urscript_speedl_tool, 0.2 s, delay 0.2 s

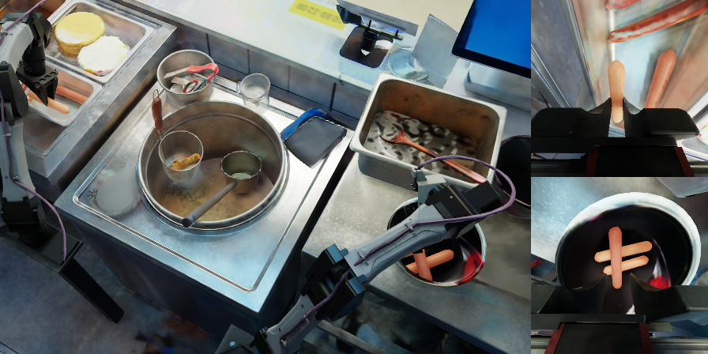R 350 1010 418, 5 94 35, 99 -8 9, 45. L -643 1125 924, -28 95 -14, 45 26 85, 20. Camera 1218, 0 86 51, 100 0 0

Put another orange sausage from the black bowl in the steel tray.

speedl(in_tool([-0.017, -0.002, 0.044, 0.01, -0.01, -0.01]), a=5) # right
rq_move(119) # right
speedl(in_tool([-0.010, -0.002, 0.047, 0.01, -0.01, -0.01]), a=5) # left
rq_move(255) # left
